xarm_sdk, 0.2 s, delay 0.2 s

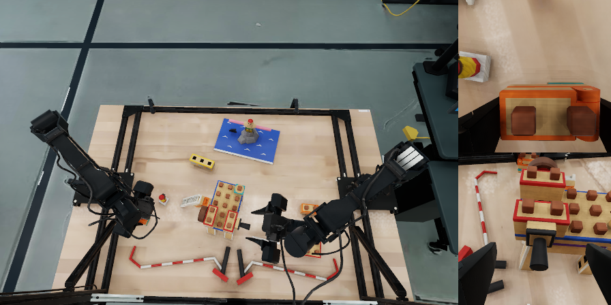R -156 -52 200, 19 82 -54, 98 -19 6, 69. L -101 323 58, -7 -24 -97, -95 30 0, 63. Camera -307 13 1034, 42 1 -91, 2 -100 0
right.set_servo_cartesian([-156.3, -52.0, 200.2, 173.5, -57.0, 84.5])
right.set_gripper_position(734)
left.set_servo_cartesian([-101.3, 323.3, 58.2, -179.8, -14.8, -107.4])
left.set_gripper_position(673)

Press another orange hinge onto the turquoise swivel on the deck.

right.set_servo_cartesian([-151.5, -61.6, 195.8, 166.6, -51.8, 95.4])
right.set_gripper_position(725)
left.set_servo_cartesian([-100.9, 320.0, 81.2, -179.1, -14.1, -108.0])
left.set_gripper_position(240)
